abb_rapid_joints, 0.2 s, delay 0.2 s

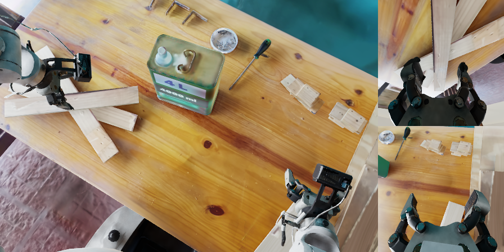R joints -90 -75 90 -126 -73 1 63, 452 -233 132, 79 15 -59, 16 -99 -3, 120. L joints 99 -12 -95 -102 24 -39 -64, 333 454 96, 13 -13 -98, -77 -64 -2, 82. Camera 242 2 878, 22 13 -97, 50 -86 0
T_ROB_R: MoveAbsJ [-90.0,-74.5,90.0,-126.0,-73.3,1.3,62.7], vmax, fine, tool0;
T_ROB_R: g_MoveTo 120.2;
T_ROB_L: MoveAbsJ [99.4,-12.4,-94.6,-102.3,23.8,-39.2,-63.9], vmax, fine, tool0;
T_ROB_L: g_MoveTo 82.1;

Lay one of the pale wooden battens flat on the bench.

T_ROB_L: MoveAbsJ [95.1,-12.4,-89.0,-100.8,24.9,-40.8,-64.8], vmax, fine, tool0;
T_ROB_L: g_MoveTo 81.5;
